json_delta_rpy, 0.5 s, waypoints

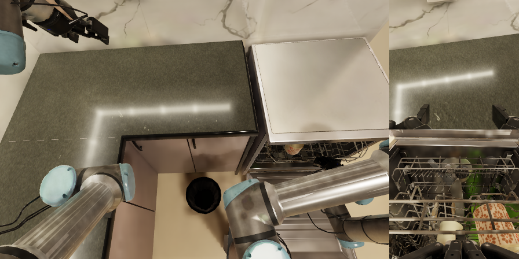R 540 -572 627, 69 25 -68, -35 94 0, 0. L 383 302 1280, 45 10 -89, 19 -98 -1, 88. Camera 33 -155 1662, 40 21 -89, 33 -94 -7

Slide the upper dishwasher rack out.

{"right": {"position": {"x": -42.1, "y": -15.4, "z": -2.1}, "rotation": {"roll": 0.1, "pitch": 0.4, "yaw": -0.1}}}
